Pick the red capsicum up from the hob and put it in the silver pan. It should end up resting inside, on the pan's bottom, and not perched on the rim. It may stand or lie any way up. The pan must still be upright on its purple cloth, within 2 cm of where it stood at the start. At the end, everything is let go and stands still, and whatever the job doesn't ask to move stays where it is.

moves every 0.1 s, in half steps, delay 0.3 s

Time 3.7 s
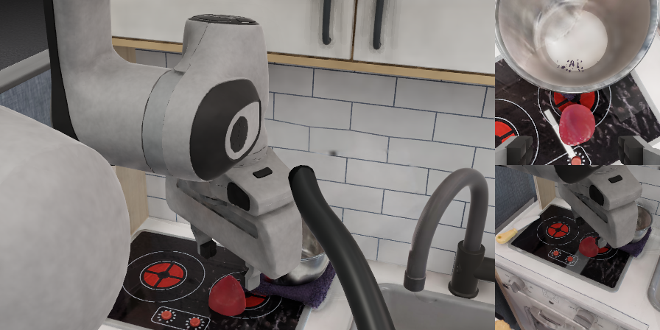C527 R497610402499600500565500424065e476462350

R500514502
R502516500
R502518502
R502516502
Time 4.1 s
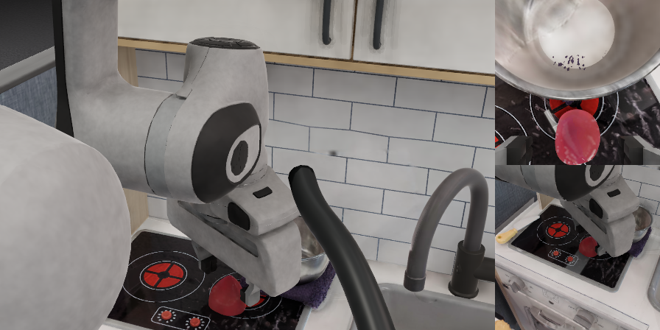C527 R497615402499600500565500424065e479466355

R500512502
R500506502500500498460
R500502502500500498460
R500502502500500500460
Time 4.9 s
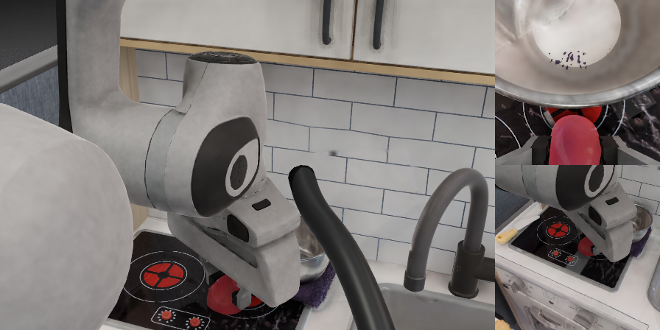C527 R498618402500600500565500424035e479468358

hold
hold
hold
R499464496502498500490
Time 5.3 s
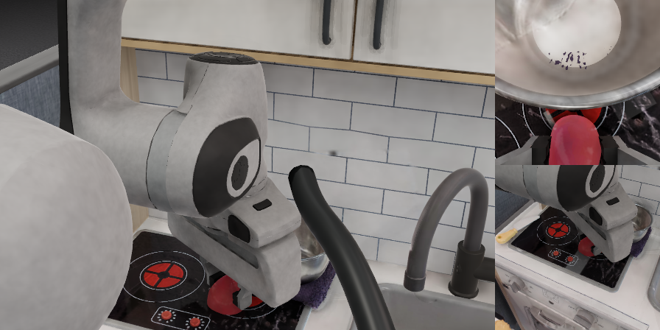C527 R498618402500600500565500424035e478466356

R497430492502494498490
R501400490509484495490
R505404495513476494490
R528430514515474492490
R546446531514474490490
R552472544512478490490
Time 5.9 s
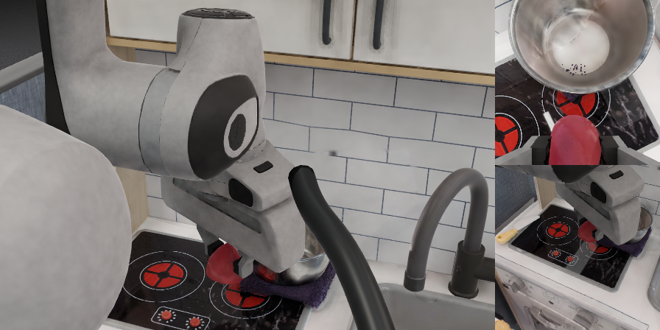C527 R498602402503600507573503432035e474459345

R543494538509482491490
R536508533507484491490
R523504520505490495490
R516506514503494496490
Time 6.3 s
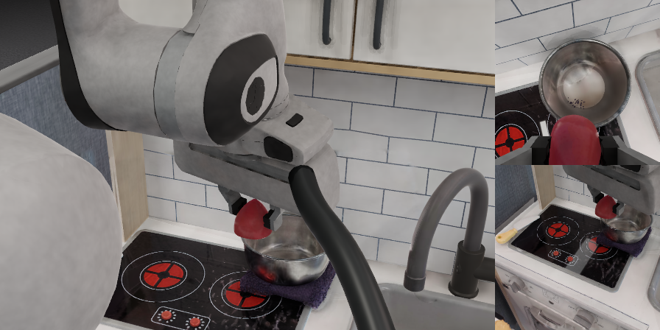C527 R507595409508598516584502445035e474457340

R510510514
R514516516502496498490
R512514512
R509508507502496498490
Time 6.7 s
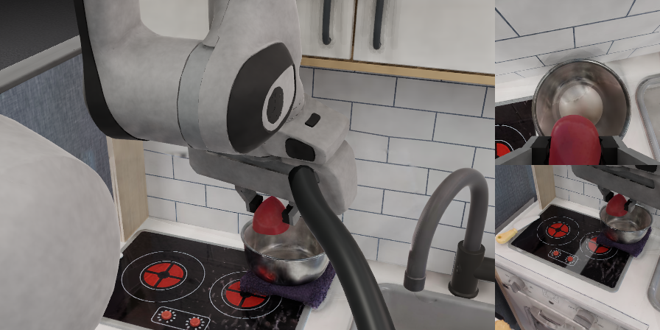C527 R512597413510598519586501450035e477460344

R507506507
R507508509502498498490
R509508509
R507506507500498498490
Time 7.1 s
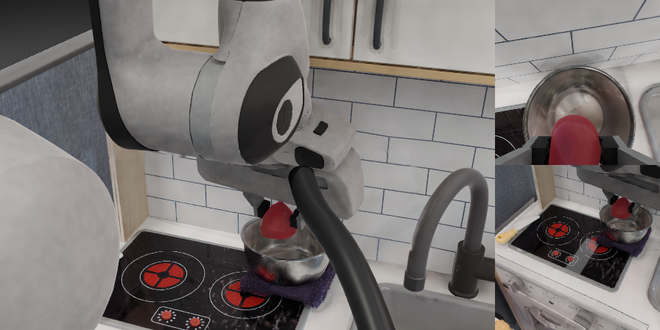C527 R514600415510597520587501452035e480462348

R504502503
hold
hold
hold
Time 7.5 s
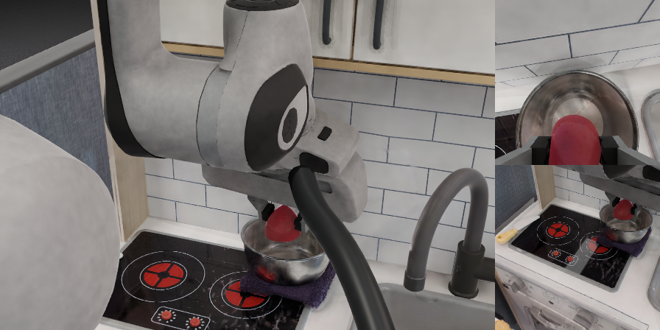C527 R515601417511597521588500452035e481463350

hold
R501518504
R503534507
R505544509
R505524507
R505512507
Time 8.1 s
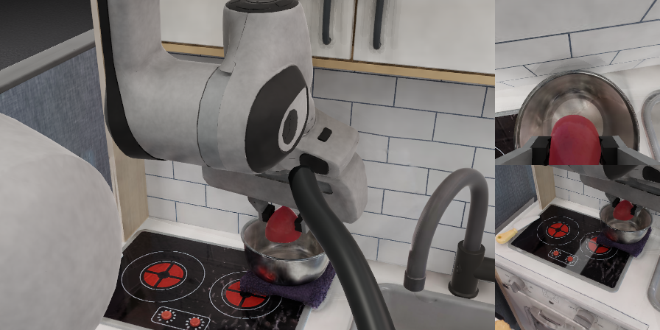C527 R515604417511597521588500452035e482465352

R503512505
R501520504
R503520505
R503514507
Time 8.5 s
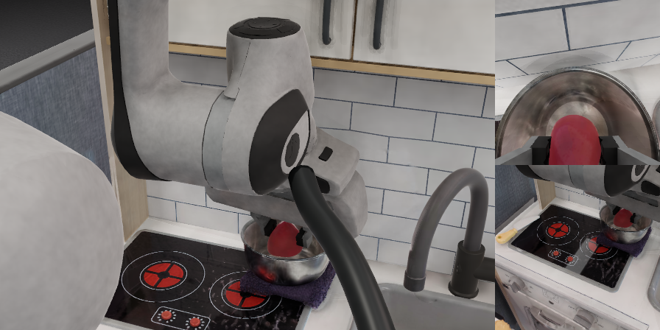C527 R516609418511597521588500452035e484468357

R503512505
R501514504
R501512504
R501506504
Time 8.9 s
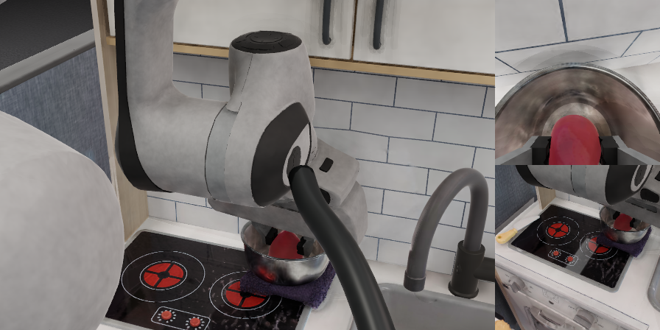C527 R516612419511597521588500452035e485471360

hold
hold
hold
R500500500500500500514
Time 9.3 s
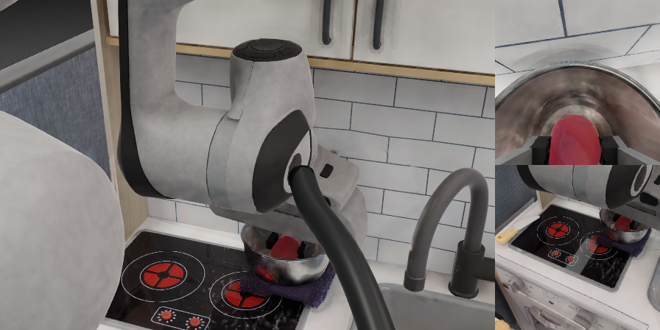C527 R516614419511597521588500453035e486472361

R500500500500500500511
R500500500500500500511
hold
hold
hold
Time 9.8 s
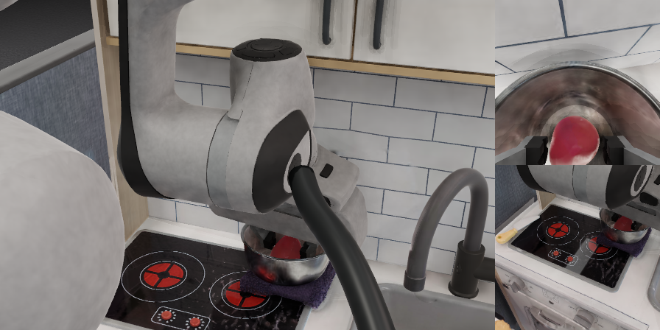C527 R516614419511597521588500452045e486472361

hold
R495456491
R491412480
R483394465
R482412459
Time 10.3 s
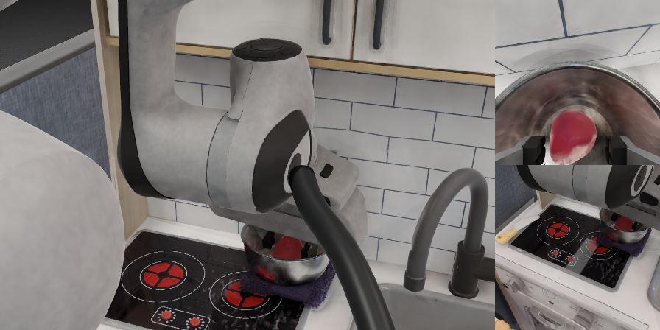C527 R516612419511597521588500452045e484469357

R480444455500498500532
R481452451500498500532
R486472468500500500521
R495492489
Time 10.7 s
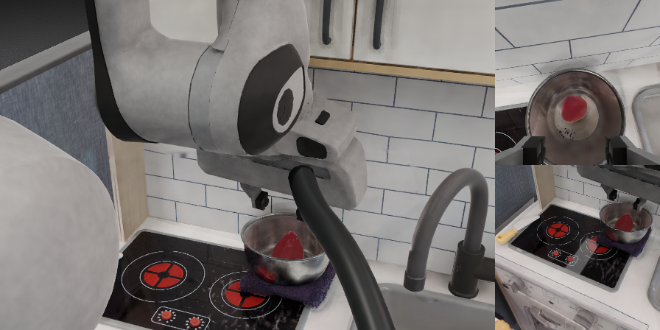C527 R513593412511597521588500453057e477459342

R501506504
R502504502
hold
hold
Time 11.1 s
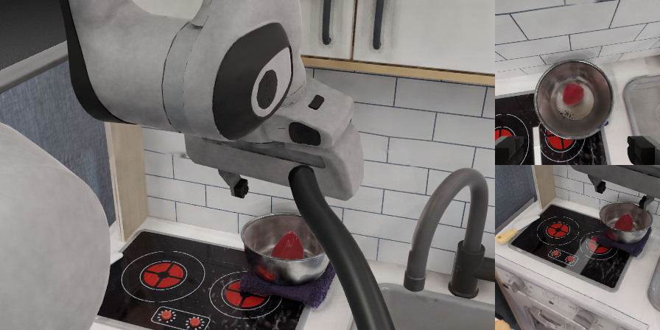C527 R511590408511597521588500452079e472455335

hold
hold
hold
hold
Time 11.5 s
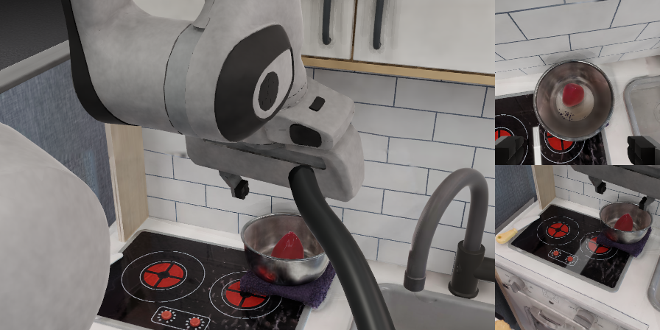C527 R512590408511597521588500453079e473456335

hold
hold
hold
hold
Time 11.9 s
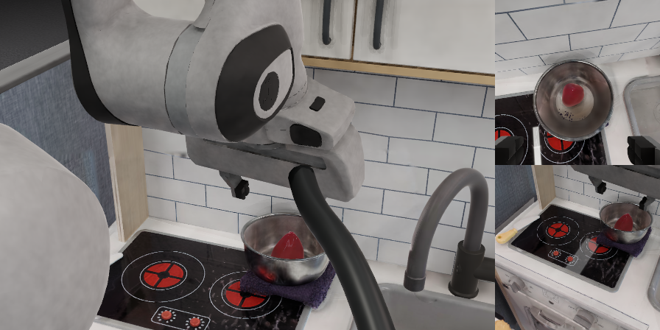C527 R512590408511597521588500453079e473456335

hold
hold
hold
hold
